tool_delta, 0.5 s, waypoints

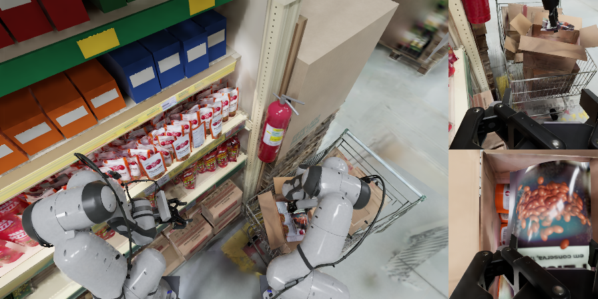R 440 1406 509, 6 91 -42, -99 0 -13, 78. L -161 1186 446, 81 49 33, 37 0 -93, 88. Camera 1133, 1 82 57, 100 -1 0

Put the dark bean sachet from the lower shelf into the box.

R461498579501501496460 L500500500500500500501
